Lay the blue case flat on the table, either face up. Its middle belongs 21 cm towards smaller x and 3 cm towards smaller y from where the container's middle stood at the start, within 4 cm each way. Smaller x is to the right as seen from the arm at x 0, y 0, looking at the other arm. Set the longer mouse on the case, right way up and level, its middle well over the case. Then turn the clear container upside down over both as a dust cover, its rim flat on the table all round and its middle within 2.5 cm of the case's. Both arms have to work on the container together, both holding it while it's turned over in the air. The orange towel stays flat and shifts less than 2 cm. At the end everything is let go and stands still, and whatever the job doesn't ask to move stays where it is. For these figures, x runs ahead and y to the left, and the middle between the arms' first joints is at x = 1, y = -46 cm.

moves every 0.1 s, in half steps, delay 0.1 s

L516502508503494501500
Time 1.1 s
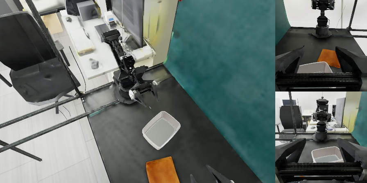C555 R554655273455485588589496545063 L517666350548503412412496452063

L532506515505486502500
L569510543511468506500
L599510563514454507500
L617510591515444511500
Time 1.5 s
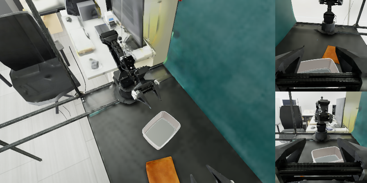C555 R554655273455485588589496545063 L526670356560511421420496440063

L621506606516440513500
L611508624516438517500
L600512634516436519500
L583512646513438521500
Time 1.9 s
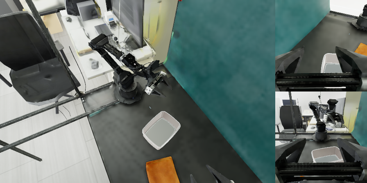C555 R554655273455485588589496545063 L543673373580524445444496417063

L571512653511436521500
L549510657509436522500
L533510661507436523500
L512508663505438524500
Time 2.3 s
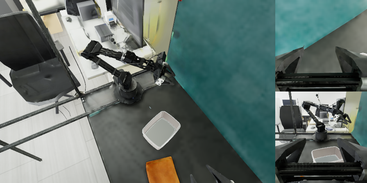C555 R554655273455485588589496545063 L554677399590539481481496402063

L497508668503436524500
L477508667499436524500
L462508662497436525500
L443508657495434524500
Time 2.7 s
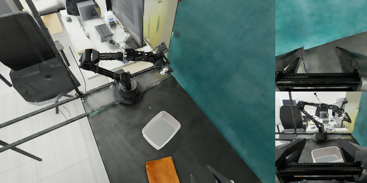C555 R554655273455485588589496545063 L552680428583553515520497402063

L431510649493434525500
L414510639490434523500
L400510631487432522500
L387510621486432519500
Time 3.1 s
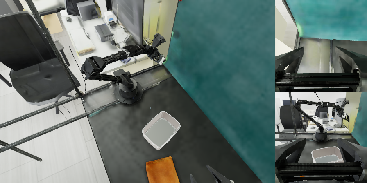C555 R554655273455485588589496545063 L539684453562567542557498418063

L379512612485432517500
L370518600483432516500
L365522592482434514500
L363530582480436510500
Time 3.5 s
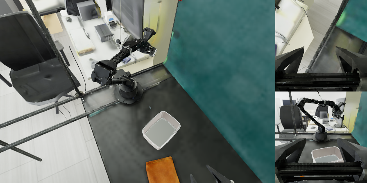C555 R554655273455485588589496545063 L518689472533578553586499449063

L360538576481436508500
L362544565483440505500
L365546557484444504500
L381540542488452503500
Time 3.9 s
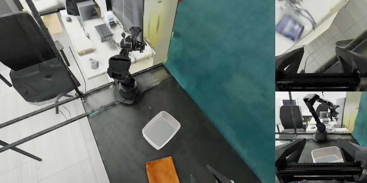C555 R554655273455485588589496545063 L494698484508586550599499485063

L397532529492460501500
L426516519496472502500
L448508515500480500500
L472496511503490501500
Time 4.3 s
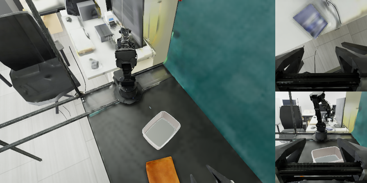C555 R554655273455485588589496545063 L478705488497590544600500507063

L484492509
L490488508
L490486508
L492488507
L490488508
L494490507
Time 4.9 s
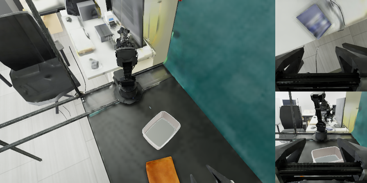C555 R554655273455485588589496545063 L476706489496590544600500510063

L497494503
L499496503
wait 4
L496500512494502500500
L495500526489506500500
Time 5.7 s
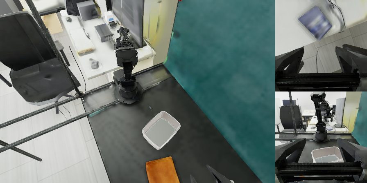C555 R554655272455485588589496545063 L475704490495589545599500510063

L489510554475512502500
L485518575464516502500
L481534592458518502500
L479546597455520501500
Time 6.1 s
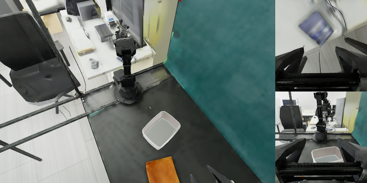C555 R554655272455485588589496545063 L473706500497595531600502503063

L480564590457520500500
L480574579461520499500
L487582553471514499500
L491582532480508499500
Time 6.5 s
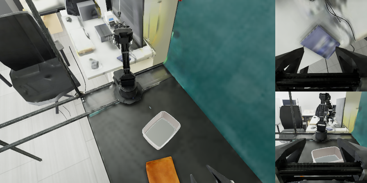C555 R554655272455485588589496545063 L470719516499600506600501491063

L497574514491504499500
L500566506
L501552502
L502544495
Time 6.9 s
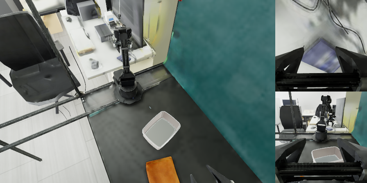C555 R554655272455485588589496545063 L468732520499600500599501489063

L502532488
L504522488
L503512486
L503504486
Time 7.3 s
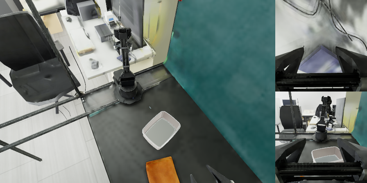C555 R554655272455485588589496545063 L468738521499600501599501489063

L504500488
L504500488
L504498488
L503496492
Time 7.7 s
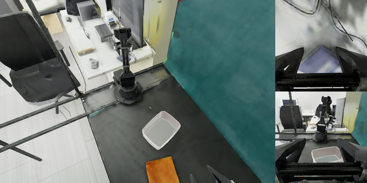C555 R554655272455485588589496545063 L469739520499600500599501489063

L500494494
L501494497
L500494500
L499494503
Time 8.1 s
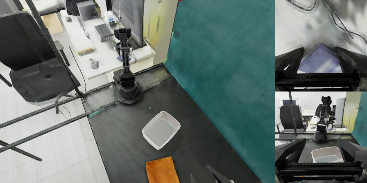C555 R554655272455485588589496545063 L469739519499600499599500488063

L501496502
hold
hold
hold
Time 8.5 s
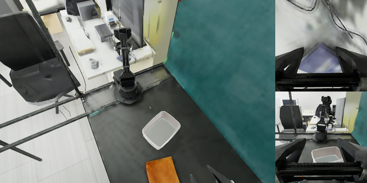C555 R554655272455485588589496545063 L469738519499600500599501488063

hold
L503498490
L507500480
L510500461
L514500445
L515502442
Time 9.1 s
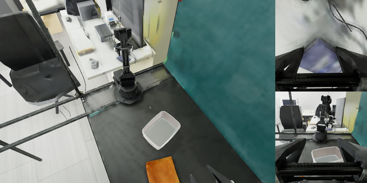C555 R554655272455485588589496545063 L469738514499600500599501488063

L516504448
L513504462
L511506474
L510486498
